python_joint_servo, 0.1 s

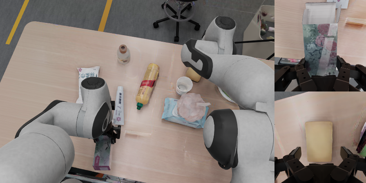R joints 3 37 1 -100 -1 138 -27, 667 -208 68, 1 1 -100, -25 -97 -1, 85. L joints 11 -14 -29 -164 -22 128 -54, 240 147 109, -39 -7 -92, 17 -99 0, 58. Camera 148 -2 1010, 34 6 -94, 18 -98 0
right.servo_j([0.046, 0.654, 0.020, -1.745, -0.010, 2.410, -0.468])
right.gripper.move(0.085)
left.servo_j([0.187, -0.241, -0.499, -2.855, -0.377, 2.233, -0.944])
left.gripper.move(0.058)

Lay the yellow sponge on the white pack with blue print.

right.servo_j([0.056, 0.703, 0.016, -1.681, -0.019, 2.380, -0.460])
left.servo_j([0.243, -0.364, -0.440, -2.922, -0.321, 2.240, -0.841])
